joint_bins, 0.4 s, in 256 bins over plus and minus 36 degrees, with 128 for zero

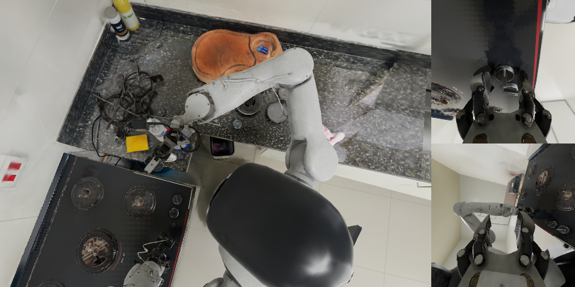R joints -147 47 153 -105 89 -15 28, 404 59 330, 7 99 -8, 25 -10 -96, 54. L joints 122 65 -71 -130 27 -5 -1, 226 372 -11, 1 -1 -100, -100 -9 -1, 54. Camera 197 -8 1010, 11 -17 -98, -83 -56 0

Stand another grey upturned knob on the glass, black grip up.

128 128 128 128 128 128 128 115 66 140 147 119 136 85 166 116
